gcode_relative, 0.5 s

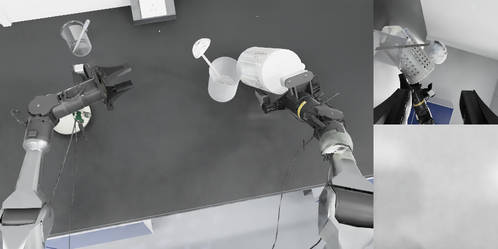R 525 -397 112, 82 19 -54, 23 -97 1, 99. L 575 9 209, 31 -95 -4, 23 3 97, 42. Camera 98 -55 990, 38 -7 -92, -19 -98 0

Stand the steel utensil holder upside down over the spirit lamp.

T1 G91 G1 X21.9 Y3.1 Z8.8 A0.6 B-1.9 C0.4 S96.7
T2 G91 G1 X0.0 Y0.0 Z0.0 A0.0 B0.0 C0.0 S41.9
